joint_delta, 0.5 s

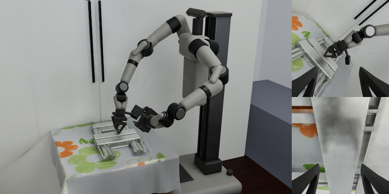R joints -63 -6 -112 -39 -35 -24 -29, 467 -22 71, 17 -1 -99, 2 100 -1, 60. L joints -15 70 -20 -83 72 23 -80, 449 295 278, 27 -95 -14, -65 -28 71, 60. Camera 935 1688 919, -33 -88 -34, -94 35 0

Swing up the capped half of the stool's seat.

R541477509561471487517501 L500500500500500500500501
